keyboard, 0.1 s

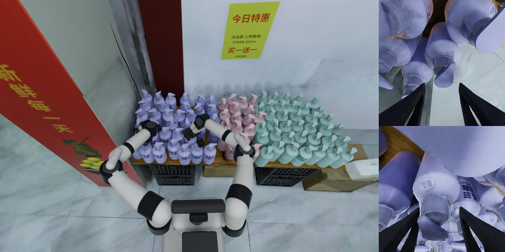R 3 1115 635, -17 96 24, -82 0 -57, 55. L -278 1071 564, -18 98 -12, 54 0 -84, 48. Camera 1308, 0 85 53, 100 0 0

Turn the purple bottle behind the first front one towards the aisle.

R> d2 f1 k2 e9 z15 L> a3 r2 w5 e7 j1
